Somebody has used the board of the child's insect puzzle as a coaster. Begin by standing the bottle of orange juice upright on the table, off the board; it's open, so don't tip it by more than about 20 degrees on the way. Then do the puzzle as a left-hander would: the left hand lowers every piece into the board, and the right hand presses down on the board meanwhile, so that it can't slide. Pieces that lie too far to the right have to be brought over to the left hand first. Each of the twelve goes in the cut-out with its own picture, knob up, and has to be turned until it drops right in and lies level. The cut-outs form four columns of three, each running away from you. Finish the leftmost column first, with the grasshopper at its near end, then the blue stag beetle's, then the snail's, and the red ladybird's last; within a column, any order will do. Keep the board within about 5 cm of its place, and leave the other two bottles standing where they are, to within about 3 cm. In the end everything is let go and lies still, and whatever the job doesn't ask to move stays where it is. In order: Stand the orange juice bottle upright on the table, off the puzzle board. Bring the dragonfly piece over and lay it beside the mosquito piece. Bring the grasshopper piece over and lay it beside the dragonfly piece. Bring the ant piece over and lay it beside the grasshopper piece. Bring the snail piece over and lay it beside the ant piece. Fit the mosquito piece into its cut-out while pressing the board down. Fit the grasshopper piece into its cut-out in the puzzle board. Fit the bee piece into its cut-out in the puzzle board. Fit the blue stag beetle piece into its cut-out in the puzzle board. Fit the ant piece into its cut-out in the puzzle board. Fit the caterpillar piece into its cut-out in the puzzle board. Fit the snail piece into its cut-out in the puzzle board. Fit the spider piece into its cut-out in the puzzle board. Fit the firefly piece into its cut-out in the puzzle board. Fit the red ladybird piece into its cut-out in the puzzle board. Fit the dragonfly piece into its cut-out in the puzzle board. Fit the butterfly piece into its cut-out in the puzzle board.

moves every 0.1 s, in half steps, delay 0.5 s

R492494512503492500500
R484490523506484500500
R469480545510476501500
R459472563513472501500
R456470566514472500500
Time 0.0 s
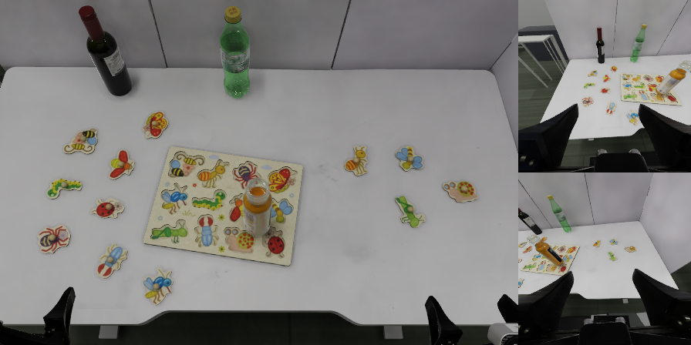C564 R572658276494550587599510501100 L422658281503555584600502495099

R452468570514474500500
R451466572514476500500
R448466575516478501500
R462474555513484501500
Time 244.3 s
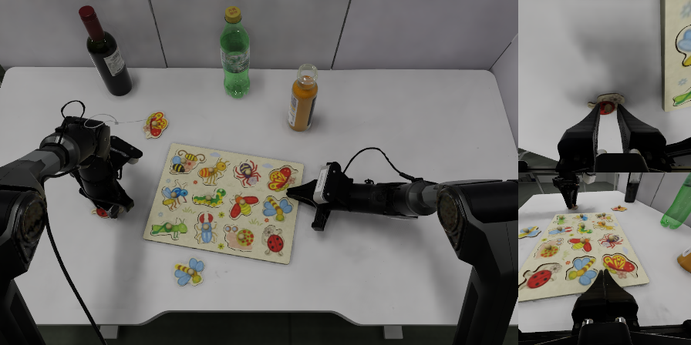C564 R516713340416547526530500595000 L423714331488597480584500446026

R506514494497500494500 L506442500501498501490
R506516494496500493500 L511412497503496500490
R506514494496500493500 L537414493507480501490
R506514494497502494500 L562432490510468501490
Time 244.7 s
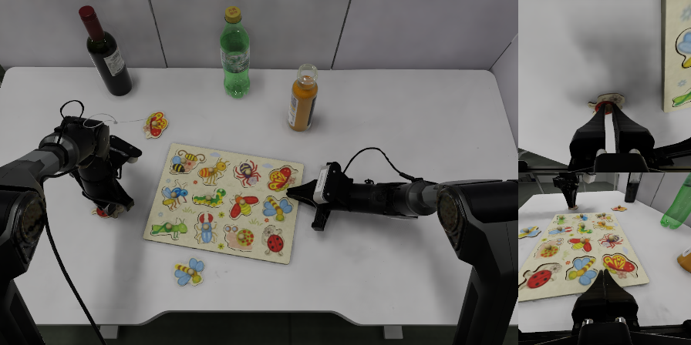C564 R516713340416547526530500595000 L423714331488597481585500448011

R507514496497500494500 L583458485511456503490
R506516494497500494500 L589472482511452500490
R506514494497500494500 L587478478508450500490
R507514496497502494500 L586480479510452498490
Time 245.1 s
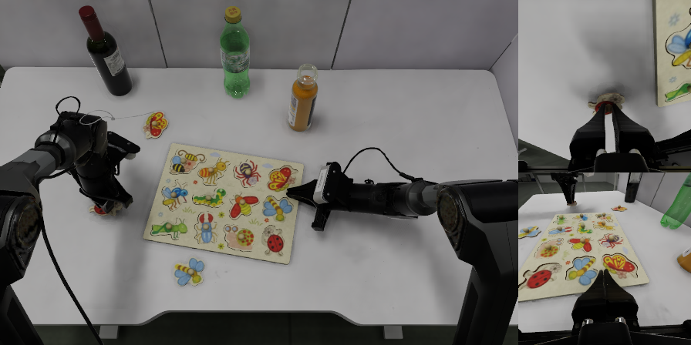C564 R516713340416547526530500595000 L423709331488598482586501450011

R507514496497502494500 L587480484510452498490
R506516494496500493500 L587480484511450497490
R506514494497500494500 L587480484510450496490
R506514494497500494500 L586480485510450496490
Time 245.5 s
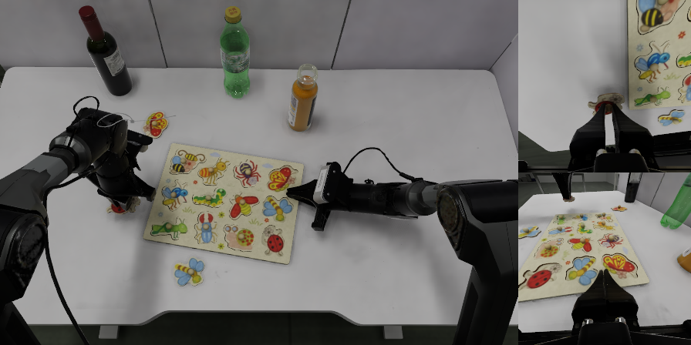C564 R516713340416547526530500595000 L435704329490598484595505471011

R507514496497500494500 L586480485507450496490
R506516494496500493500 L587480487507450496490
R507514496497502494500 L587480489506450494490
R507514496497502494500 L586484488503450494490
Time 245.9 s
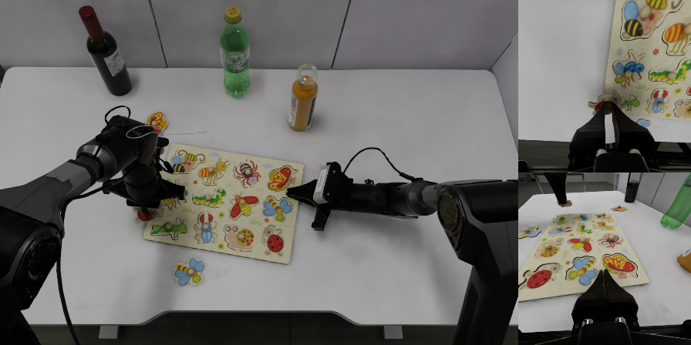C564 R516713340416547526530500595000 L449704326492599486600507498011

R507514496497500494500 L583486488501450496490
R506516494496500493500 L585486487498450496490
R506516494497500494500 L582486487498452496490
R507514496497502494500 L582486487498452496490
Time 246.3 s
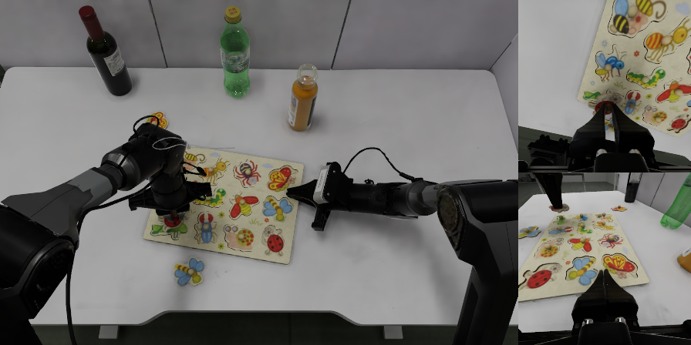C564 R516713340416547526530500595000 L462703323496599488596507525011

R507514496497500494500 L579486484496452496490
R506516494496500493500 L577486483494450497490
R506514494497500494500 L576484481493450499490
R507514496497502494500 L574484480491452497490
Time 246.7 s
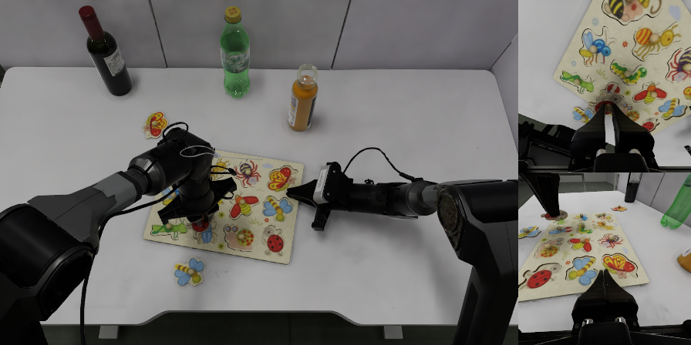C564 R516713340416547526530500595000 L475703322501599489586505551011

R506514494497500494500 L573484478490452499490
R506514494497500494500 L567484479490454499490
R506514494497500494500 L546484483492468500490
R507516496496502493500 L536496485494476500490
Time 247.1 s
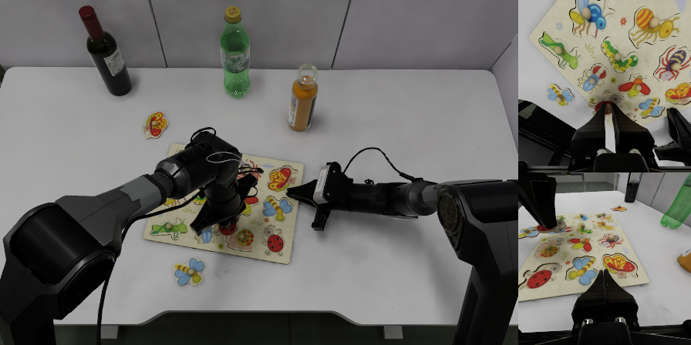C564 R516713340416547526530500595000 L487704320506599489568504573011

R507514496497502494500 L531506488494482500490
R506514494497502494500 L529510489494482500490
R506516494496500493500 L527504492497488497490
R506516494496500493500 L522500494500494497490
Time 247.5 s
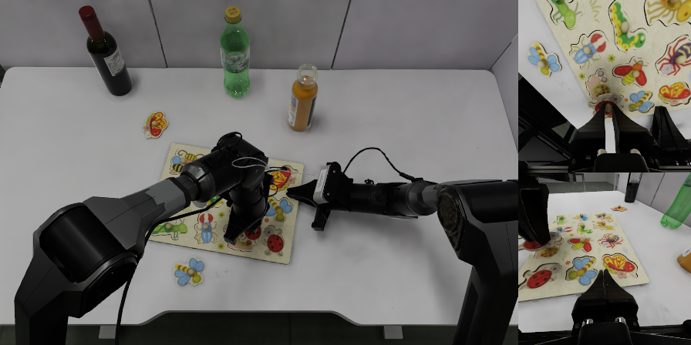C564 R516713340416547526530500595000 L498704318509599487546507588011

R506516494497500494500 L520498497
R507514496497500494500 L517500497
R507514496497500494500 L516498498
R507514496497502494500 L517498497
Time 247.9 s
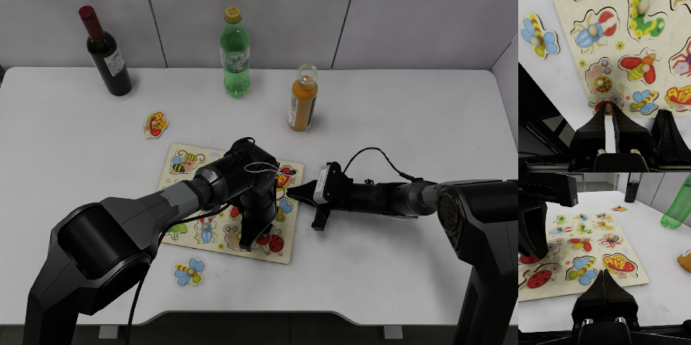C564 R516713340416547526530500595000 L502707316509598485535511593011

R507514496497502494500 L517498497
R506514494497500494500 L515496495
R506516494496500493500 L511490497
R506516494496500493500 L510486498
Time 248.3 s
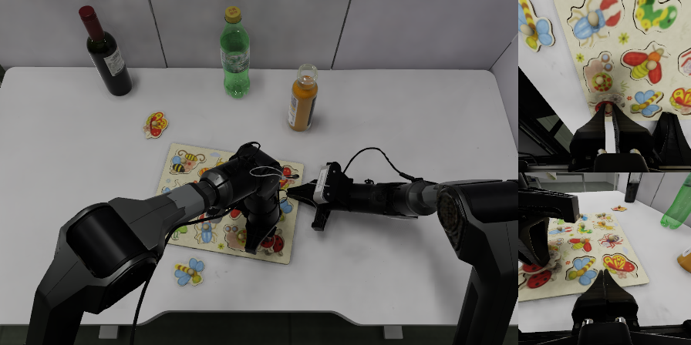C564 R516713340416547526530500595000 L504710316510598485533511594011

R507514496497502494500 L510486498
R507514496497500494500 L508486497
R506516494497500494500 L508486497
R506516494496500493500 L506486497
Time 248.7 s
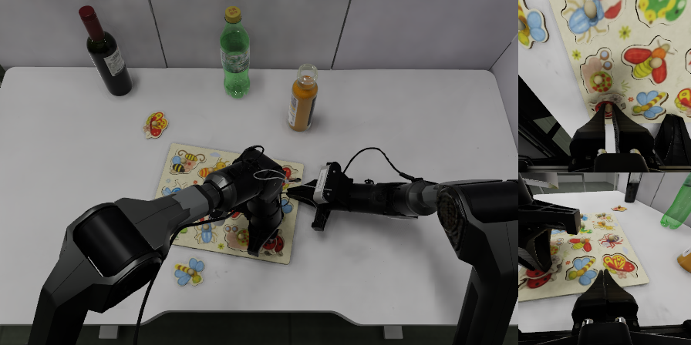C564 R516713340416547526530500595000 L505712316510598486533510594011

R507514496497502494500 L504488498
R507514496497502494500 L500492497
R506514494497500494500 L499494499
R506516494496500493500 L499496499
R506516494497500494500 L499496499
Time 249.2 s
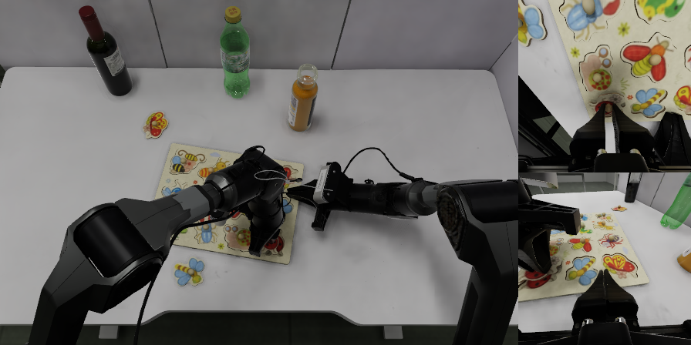C564 R516713340416547526530500595000 L506712316511598486533510594011

R507514496497502494500 L500496500
R507514496497500494500
R506516494496500493500
R506514494497500494500
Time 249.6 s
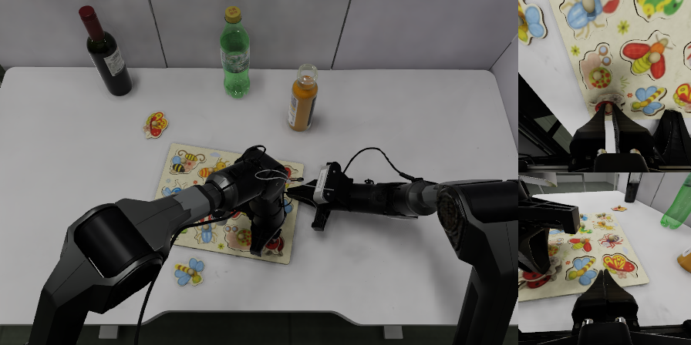C564 R516713340416547526530500595000 L506711316511598486534510594011

R507514496497502494500
R507514496497500494500 L504504496
R506514494497500494500 L510508490500504500490
R506516494496500493500 L508514491
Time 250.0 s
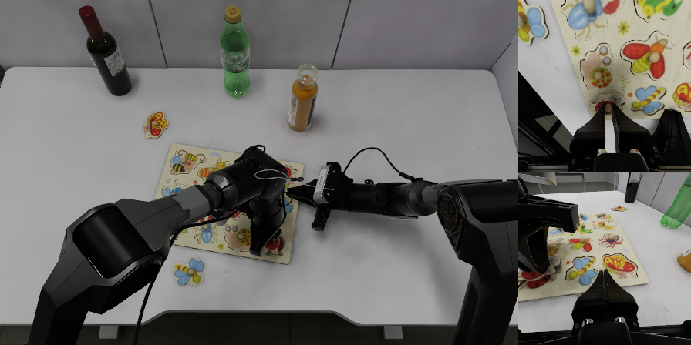C564 R516713340416547526530500595000 L506711315511598486534510594011

R507514496497502494500 L504522493499502501490
R507514496497502494500 L501522499
R507514496497500494500 L501522501
R506516494496500493500 L501520501
R506514494497500494500 L503518503
R507514496497502494500 L504516504
R507514496497500494500 L506516506
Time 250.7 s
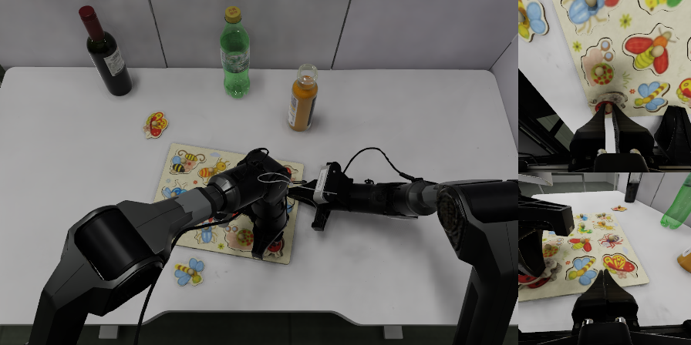C564 R516713340416547526530500595000 L507711314511598485535510593011

R506514494497500494500 L506516506
R506516494496500493500 L506516506
R507514496497502494500 L506516506
R507514496497502494500 L506516506
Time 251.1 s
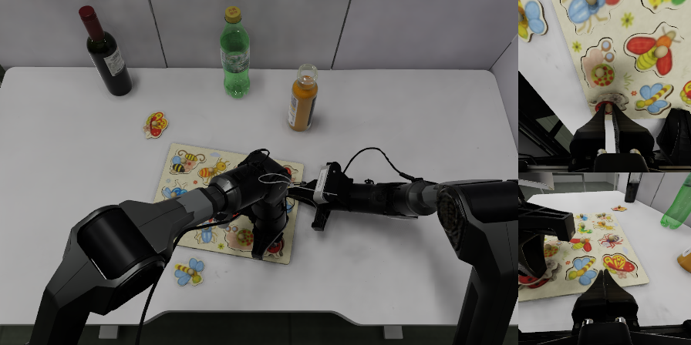C564 R516713340416547526530500595000 L507712314510598485535511593011

R506514494497500494500 L507512507
R506516494497500494500 L507508507
R506516494496500493500 L507506507503500497490
R506514494497500494500 L506506506504500493490
